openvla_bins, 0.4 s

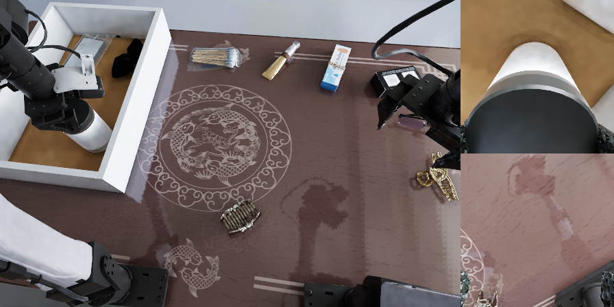R 282 -19 401, 4 42 91, 67 66 -34, 93. L -335 -82 541, 3 41 91, 36 85 -39, 77. Camera 571, -4 -41 -91

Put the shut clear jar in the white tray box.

128 128 128 128 128 128 254 128 127 127 128 130 127 255
